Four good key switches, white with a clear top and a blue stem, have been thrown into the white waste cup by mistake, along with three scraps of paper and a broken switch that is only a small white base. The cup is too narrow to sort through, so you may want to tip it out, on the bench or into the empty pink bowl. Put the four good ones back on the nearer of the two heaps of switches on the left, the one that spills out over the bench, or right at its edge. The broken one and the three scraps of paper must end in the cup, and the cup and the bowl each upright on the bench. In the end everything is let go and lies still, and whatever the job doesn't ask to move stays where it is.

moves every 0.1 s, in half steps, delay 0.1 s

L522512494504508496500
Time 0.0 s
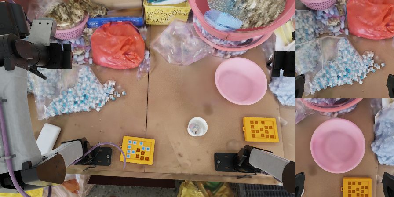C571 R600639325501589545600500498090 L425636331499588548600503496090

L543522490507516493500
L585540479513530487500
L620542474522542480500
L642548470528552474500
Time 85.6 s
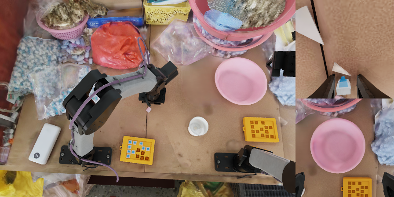C571 R600639325501589545600500498090 L500710318499600499599501487019

L496514496498500502492
L496514494498500502493
L496514494498500502494
L494514495498500502494
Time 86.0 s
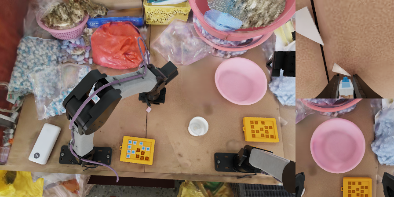C571 R600639325501589545600500498090 L500710318499600499599501487014

L494514497498500502495
L494514495498500502506
L496484494
L496456494
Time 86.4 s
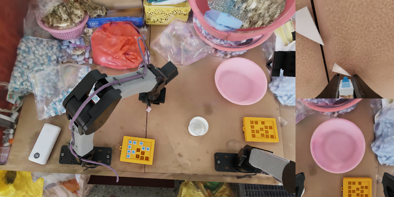C571 R600639325501589545600500498090 L500710318499600499599501487014

L494426495
L498398498
L500410500
L498438498
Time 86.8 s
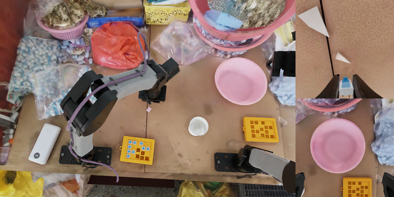C571 R600639325501589545600500498090 L500700319499600499599501487014

L489472491
L491484491
L496486496
L498486498
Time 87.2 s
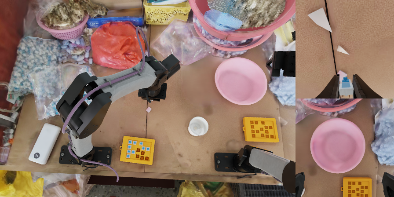C571 R600639325501589545600500498090 L499698318498600498599502487014

L498486500
L500486498
L500486498
L500486498
L498486500
L498486500
L500486500
L502486500
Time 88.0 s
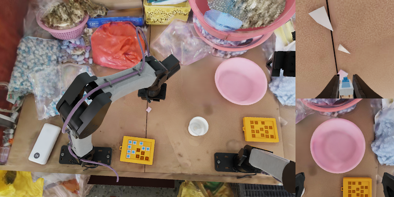C571 R600639325501589545600500498090 L499698318497600498599502487014

L502486500
L476486506502504498500
L453484512502506498500
L407486520502512498500
L374486529502514498500
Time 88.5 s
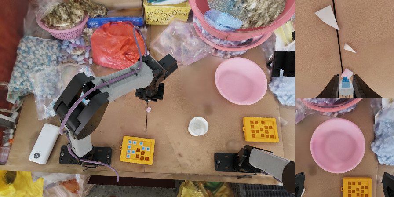C571 R600639325501589545600500498090 L493698319497600497599503485014

L350488535502520498500
L347488537504526496500
L347490537504532496500
L347492537504536496500
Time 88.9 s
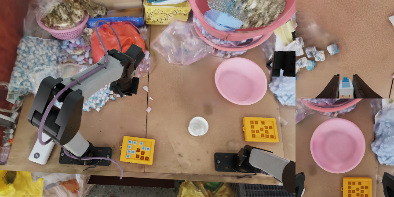C571 R600639325501589545600500498090 L466697324497600496598502483014

L351494537504538498500
L352498533504540498500
L380512526504538498500
L407524520504536498500
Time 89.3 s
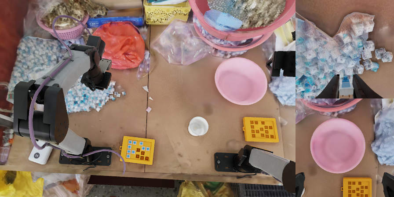C571 R600639325501589545600500498090 L441696330498600497596501474014

L447542513504530500500
L475556508502522498500
L491546507502514498500
L495528508502508498500
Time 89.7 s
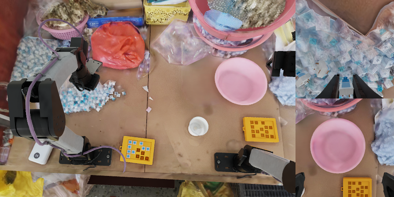C571 R600639325501589545600500498090 L434703330497600496593501463014

L499512512504504498500
L499508508
L500508504
L500508502
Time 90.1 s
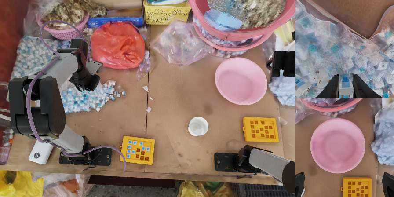C571 R600639325501589545600500498090 L434703331497600498592502461014

L498508500
L498508500
L500508500
L500508500
L500508500
L500508500
L500508500
L500506500
L500506498
hold
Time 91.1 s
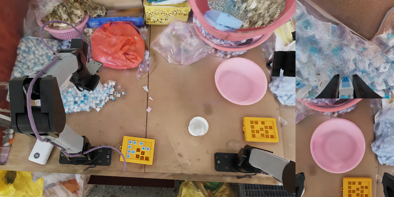C571 R600639325501589545600500498090 L433704332497600498592502461014

hold
hold
hold
L502500498500500498514
L502500500500500500512
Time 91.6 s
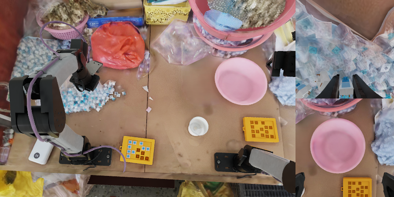C571 R600639325501589545600500498090 L433704332498600498592502461018

L502500500500500500507
hold
hold
hold
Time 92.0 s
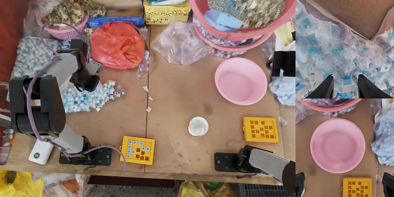C571 R600639325501589545600500498090 L433704332498600498592502461026

L502468500
L502434500
L529416491
L555404485
L597430464504504500500
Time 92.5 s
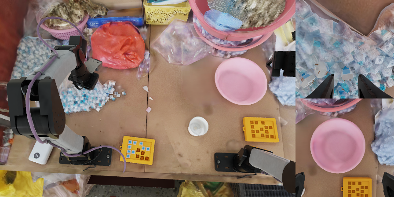C571 R600639325501589545600500498090 L436697331498600498592502461026

L624460447500508500500
L645484437498510500500
L653498431498510500500
L657500430500510500505
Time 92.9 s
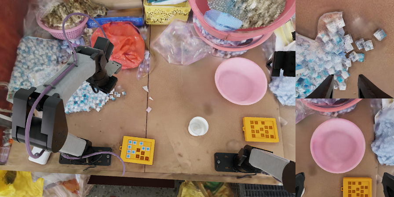C571 R600639325501589545600500498090 L460693323497600498586502449026

L659500434502508498505
L656508441502508498506
L657512453502508498500
L622522474
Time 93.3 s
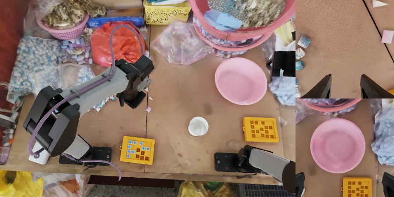C571 R600639325501589545600500498090 L485696311495600497578502437033

L585532487506494496500
L542522498506490496500
L523508508506490496500
L513498507506494497500
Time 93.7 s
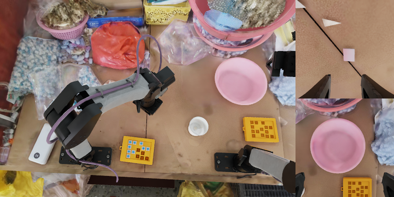C571 R600639325501589545600500498090 L495700309497600498578501438033

L508496503
L506496501
L504496500
L504496500
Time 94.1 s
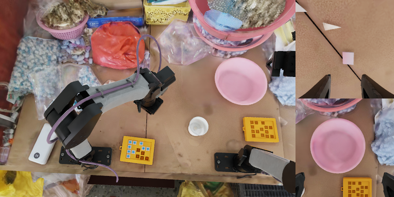C571 R600639325501589545600500498090 L495700309498600498579501439033

L504496502
L504496500
L504496500
L504496500
L504496500
L504496500
L504496502
L502496504
L500496504
L502496504
